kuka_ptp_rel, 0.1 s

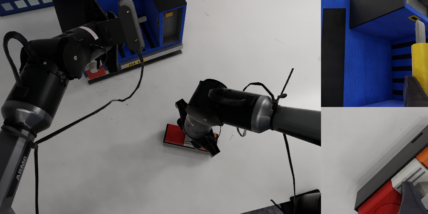R joints 46 104 -71 -1 61 119, 235 -54 68, 0 0 -100, -95 -31 0, 31. L joints -23 99 -87 -15 30 82, 455 66 249, 67 -43 -61, -70 -8 -71, 16. Camera 91 66 683, 36 -9 -93, -24 -97 0

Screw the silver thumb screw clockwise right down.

R: PTP_REL {A1 -0.10, A2 0.03, A3 0.00, A4 0.00, A5 0.04, A6 -0.10}
R: GRIP(30.8)
L: GRIP(0.0)
